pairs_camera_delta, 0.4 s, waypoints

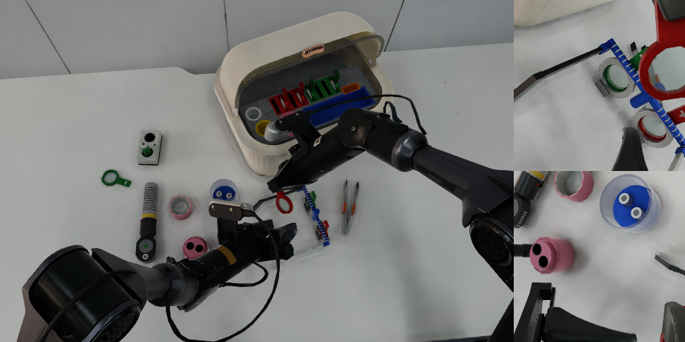R 42 23 826, -54 39 75, 67 -35 66, 6. L 42 106 825, 67 -31 68, 72 4 -69, 50. Camera 896, 0 -44 -90

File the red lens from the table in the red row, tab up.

R: position x=-15 y=-121 z=-53 rotation rx=+23.0 ry=-3.3 rz=+12.0 grip=-3 | L: position x=-58 y=-11 z=-75 rotation rx=+14.6 ry=-6.3 rz=+4.2 grip=+5
